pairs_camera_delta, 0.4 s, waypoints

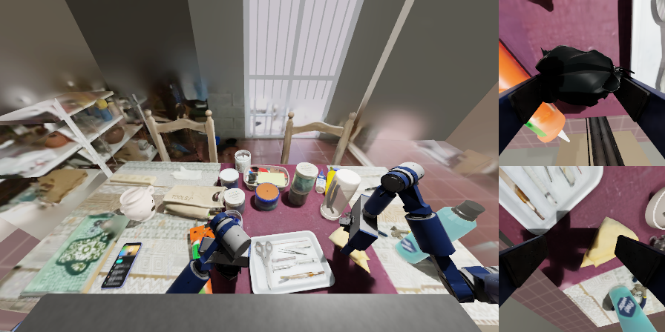R 362 276 595, -1 77 63, 50 -55 67, 86. L -74 374 591, 0 77 64, 99 7 -8, 77. Base. Camera 719, 1 -78 -63

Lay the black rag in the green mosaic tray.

R: position x=+0 y=+0 z=+0 | L: position x=-75 y=-138 z=-28 rotation rx=+10.9 ry=-2.8 rz=-18.8 grip=-3 | base forward=+0 left=+0 turn_left=+0.0
